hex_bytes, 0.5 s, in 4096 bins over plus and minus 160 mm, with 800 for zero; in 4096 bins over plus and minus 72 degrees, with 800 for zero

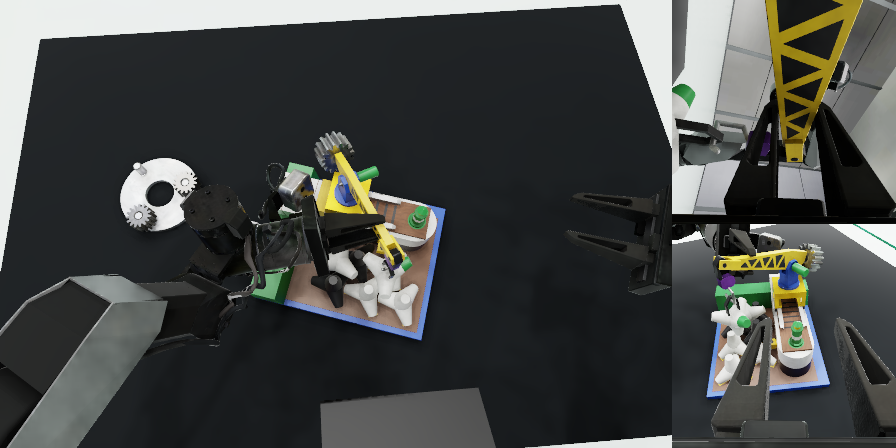R 258 409 137, -93 12 36, 36 -1 93, 36. L 47 475 147, 98 -9 16, -13 -95 29, 20. Camera 677, 0 95 30, 100 0 0

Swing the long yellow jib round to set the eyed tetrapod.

8008008008008008009F281380A8417DF8557FBFFF
